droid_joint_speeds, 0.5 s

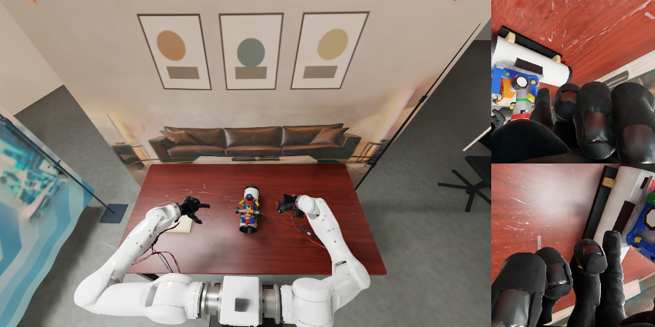R joints -60 -42 60 -93 -10 15 53, 452 -184 207, -51 72 -47, -67 1 74, 46, tips -61 -126 167, -33 -178 166, -30 -151 102, -14 -149 95, -2 -130 70. L joints 100 -10 -87 -113 25 -22 -12, 412 254 246, -14 -40 -91, 94 -34 1, 74, tips -58 112 204, -35 196 198, -1 133 118, 2 131 100, 14 126 83. Camera -71 -30 1282, 63 4 -77, 4 -100 -2

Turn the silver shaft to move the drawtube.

[-0.34, 0.31, 0.19, -0.31, -0.09, -0.50, -0.47, 0.49, 0.000, 0.000, 0.000, 0.000, 0.000, 0.000, 0.000, 0.000, 0.000, 0.000, 0.000, 0.000, 0.000, 0.000, 0.000, 0.00, 0.00, 0.00, 0.00, 0.00, 0.00, 0.00, 0.19, 0.000, 0.000, 0.000, 0.000, 0.000, 0.000, 0.000, 0.000, 0.000, 0.000, 0.000, 0.000, 0.000, 0.000, 0.000]
